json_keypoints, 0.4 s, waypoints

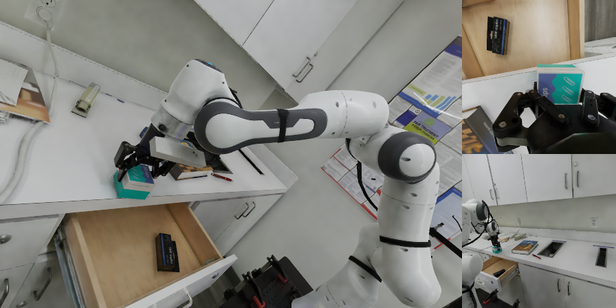R 546 433 31, 0 0 -100, 21 98 0, 70. Camera 176 791 401, 46 -84 -29, -60 -53 60
{"arm": {"points": [545.7, 433.6, 150.9, 535.9, 389.7, 31.0, 555.1, 477.2, 30.9]}}

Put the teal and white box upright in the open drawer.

{"arm": {"points": [516.0, 431.5, 194.3, 510.2, 407.3, 74.4, 520.6, 455.5, 74.3]}}
